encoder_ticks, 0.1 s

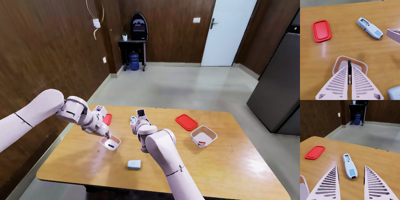R joints -49 12 -33 -108 5 -58 -25, 585 107 121, 79 21 -58, 26 -97 0, 76. L joints 30 62 23 -110 -113 69 53, 500 283 89, 37 -8 -93, -21 -98 0, 8. Base. Camera 43 24 680, 81 2 -58, 2 -100 -1
1488,2190,1672,822,2100,1386,1766,76,2389,2750,2309,792,761,2830,2647,8,0,0,2048

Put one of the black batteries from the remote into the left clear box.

1488,2190,1672,822,2100,1386,1767,78,2407,2769,2333,771,779,2792,2622,2,0,0,2048
